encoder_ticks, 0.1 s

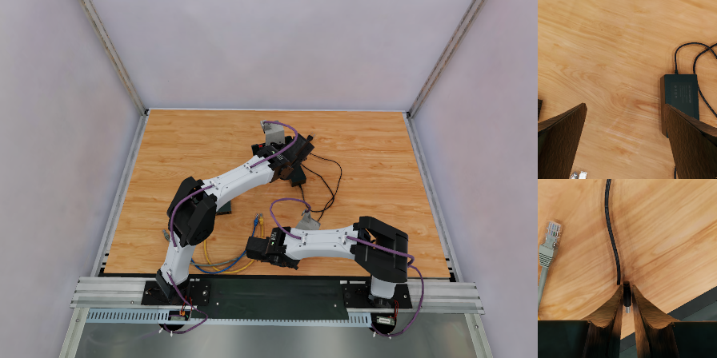R joints 76 104 65 -62 29 114, 120 -50 26, 43 -29 -86, -58 -82 -1, 8. L joints -48 118 101 -42 -49 -52, 406 21 146, 78 25 -57, 31 -95 0, 77. Camera -152 20 963, 51 1 -86, 1 -100 0
2908,3234,2784,1339,2376,3350,8,1500,3396,3201,1565,1493,1458,77

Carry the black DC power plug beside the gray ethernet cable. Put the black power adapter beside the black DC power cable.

2907,3240,2784,1329,2359,3364,0,1530,3335,3101,1598,1573,1512,77
